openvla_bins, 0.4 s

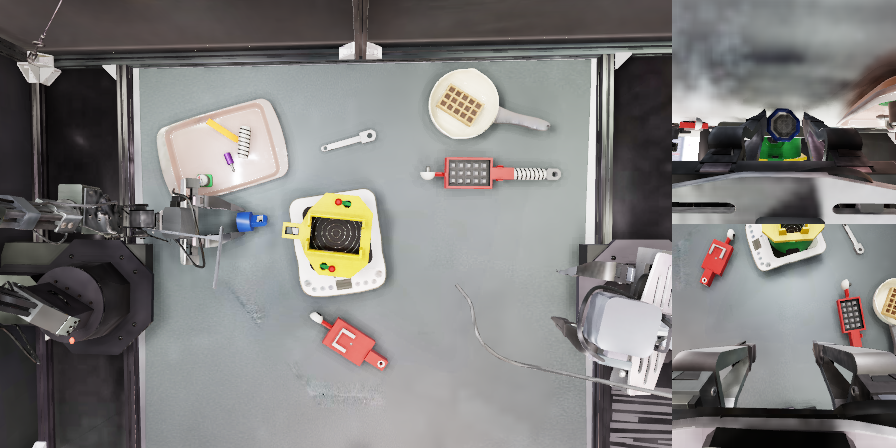R 283 90 525, -46 -11 88, 17 -99 -3, 53. L -176 -4 764, 89 0 45, 0 -100 0, 35. Camera 773, -6 3 -100

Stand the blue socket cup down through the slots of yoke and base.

128 128 128 128 128 128 252 126 134 110 132 124 125 1
